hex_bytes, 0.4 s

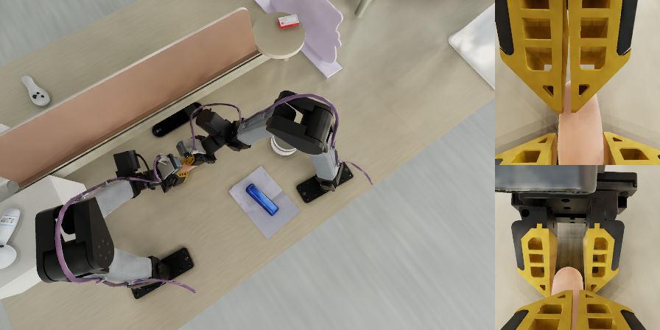R -199 759 209, -78 45 -42, -48 0 88, 0. L -220 787 190, 74 54 40, 49 -2 -87, 26. Camera 800, 1 97 25, 100 -1 0

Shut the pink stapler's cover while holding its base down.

84C8037DA8098167FFDF98057F07FE8137FF8117F7
